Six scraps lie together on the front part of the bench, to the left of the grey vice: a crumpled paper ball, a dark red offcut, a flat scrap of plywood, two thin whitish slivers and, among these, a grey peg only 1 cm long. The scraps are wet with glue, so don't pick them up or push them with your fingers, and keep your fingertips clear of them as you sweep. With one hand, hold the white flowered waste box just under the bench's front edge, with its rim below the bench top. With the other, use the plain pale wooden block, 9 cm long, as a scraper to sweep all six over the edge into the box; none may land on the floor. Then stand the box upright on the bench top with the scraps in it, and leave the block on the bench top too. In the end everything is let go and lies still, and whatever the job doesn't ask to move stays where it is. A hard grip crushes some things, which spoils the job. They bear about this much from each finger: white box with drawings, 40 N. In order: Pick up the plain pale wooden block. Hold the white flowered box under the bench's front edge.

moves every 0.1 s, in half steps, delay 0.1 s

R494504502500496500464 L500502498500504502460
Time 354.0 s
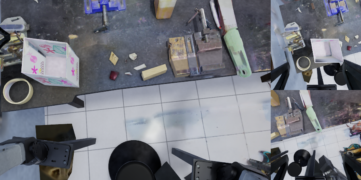C578 R597598284504589546600501490098 L419598303507589545599498490098

R488508503498490500464 L502506498498506502460
R474518507498480500483 L504510496496516506463
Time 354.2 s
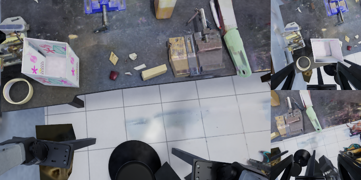C578 R597599284503589545600501490063 L419598303507589545599498489059

R461524510498468500500 L508514494496522508481
R445534513496456500500 L510522491493532512491
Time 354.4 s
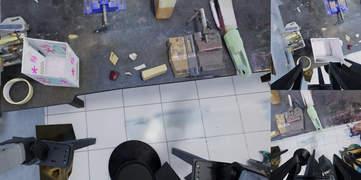C578 R594601285501590544600501496062 L419599303507590544599499486040

R435534515496448500500 L515526489491538514500
R429536516496442500500 L515526487491542516500
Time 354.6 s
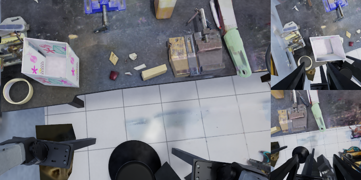C578 R590604286496591542600501508062 L420602302508591541597502478040

R429538516498442500500 L515526487491544516500
R429542518496440502500 L515528487491544516500
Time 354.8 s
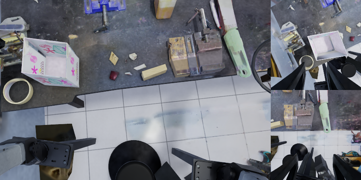C578 R585607287491591540598500522062 L421604301508592538595504468040

R427544516496440502500 L515528489491544516500
R427544516498440504500 L513528489491546514500
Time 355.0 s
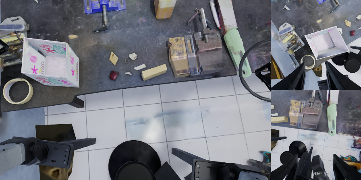C578 R579611288485592537594501535062 L422606300509593534590507458040

R425542514500440504500 L511528489491546514500
R425542514500440506500 L513526487491546514500
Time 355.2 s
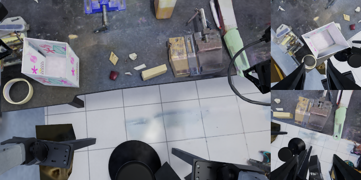C578 R574615290480592533588502548062 L423608300510595531585508449040

R423542514500438506500 L515526487491546514500
R425544514500438506500 L515526487491546512500
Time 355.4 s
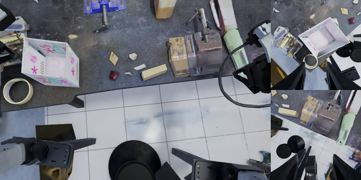C578 R569618291475592529580503560062 L424610299510596528579509439040

R423544512500438506500 L513528487491546512500
R423542512500440508500 L511528487491546512500
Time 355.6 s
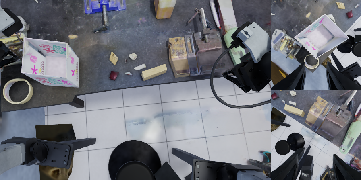C578 R563622292470592525570503572062 L425612298511596524572509431040

R423542512501440510500 L511528487491546512500
R423544512501440510500 L513528487492546510500
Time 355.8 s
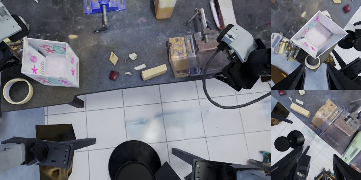C578 R558626294466592520559505581062 L426615297511597521564510423040

R421544510501438512500 L513528487492548510500
R421544508503438512500 L513526487492548510500
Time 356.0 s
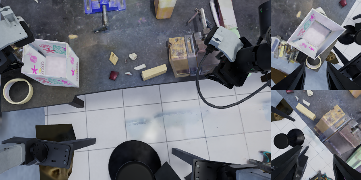C578 R553629295463592515550505587062 L427617296511598518557509418040

R421542510503440514500 L511526487492548510500
R421538510505440514500 L511528487492546508500
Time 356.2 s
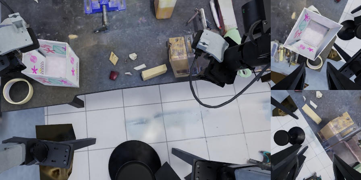C578 R547634296459591508533507594062 L428619295510598514544508411040

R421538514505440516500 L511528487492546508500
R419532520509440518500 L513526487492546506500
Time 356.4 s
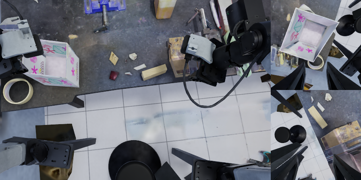C578 R541640296457590500519510598062 L429622294510599510535506406040

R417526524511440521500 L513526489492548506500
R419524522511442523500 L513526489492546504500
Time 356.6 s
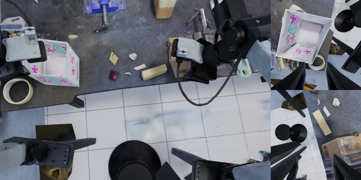C578 R536643297454589494505510599062 L430624293510599507524505403040

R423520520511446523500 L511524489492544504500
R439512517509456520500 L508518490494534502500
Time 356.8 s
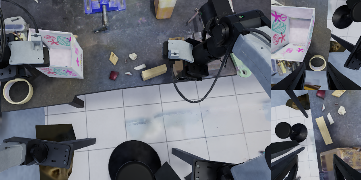C578 R531647298452587488491509599062 L431626292509599503513502401040

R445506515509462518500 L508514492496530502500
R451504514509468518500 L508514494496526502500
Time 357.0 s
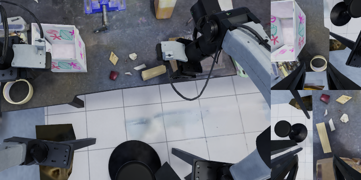C578 R527649300451586485482507598062 L432627292509600502506501400040

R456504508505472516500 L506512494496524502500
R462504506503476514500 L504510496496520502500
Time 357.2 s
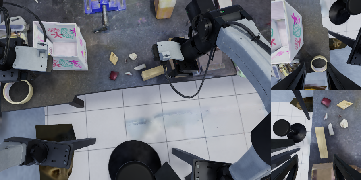C578 R524650300450585483475505597062 L432628291509600500501500400040

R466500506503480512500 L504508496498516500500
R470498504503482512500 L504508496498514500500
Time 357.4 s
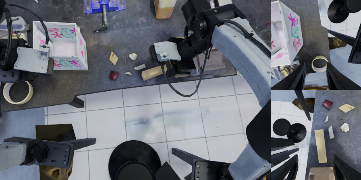C578 R523651301450584481471504596062 L432628291508600499497499400040

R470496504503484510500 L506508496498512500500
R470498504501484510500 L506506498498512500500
